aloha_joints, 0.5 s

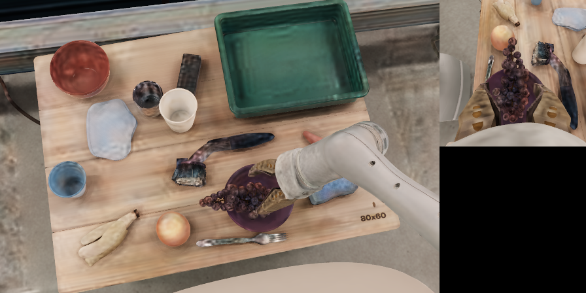R joints -53 58 79 89 -20 63 -66, 420 -109 139, 5 63 -77, 100 -7 0, 87. Camera 157 31 1332, 30 -7 -95, -22 -97 0
[-0.932, 1.006, 1.386, 1.548, -0.357, 1.097, -1.154, 0.49]

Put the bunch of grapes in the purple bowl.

[-0.988, 0.910, 1.427, 1.474, -0.264, 1.220, -1.181, 0.49]
